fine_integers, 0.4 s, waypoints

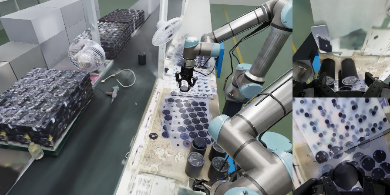R 367 -150 107, 0 0 -100, -94 35 0, 57. L 236 507 161, 7 -59 -81, 100 6 4, 88. Camera 369 888 812, 19 -77 -61, -97 -24 0
36748,-14973,10701,-17917,25769,18,5688,23620,50656,16129,17960,18816,-5492,8760

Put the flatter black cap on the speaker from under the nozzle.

34529,4873,13426,-24802,19243,27,4541,23622,50650,16123,17958,18815,-5499,8760
